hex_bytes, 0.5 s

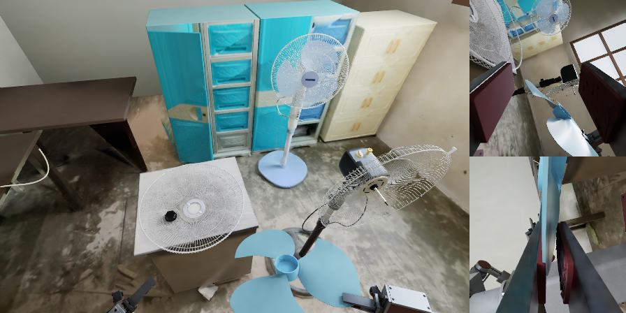R 301 700 158, -94 17 29, 10 97 -23, 6. L -243 696 197, 61 0 79, 30 -93 -23, 46. Base. Camera 885, 0 70 71, 100 0 0

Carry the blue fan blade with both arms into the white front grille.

7D484F949991892776FFF71E86178A7E18BA6F483E800800800
